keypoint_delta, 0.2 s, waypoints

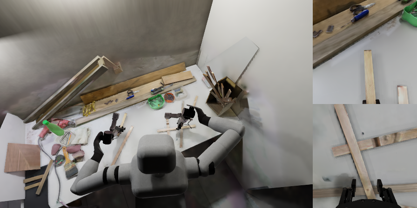R 155 1256 524, -20 98 4, 19 0 98, 44. L -323 1264 518, 13 77 62, 98 1 -22, 20. Camera 1311, -2 86 51, 100 2 0

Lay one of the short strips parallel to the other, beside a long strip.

R495501500510502493498502495 L500504495476499507497500497
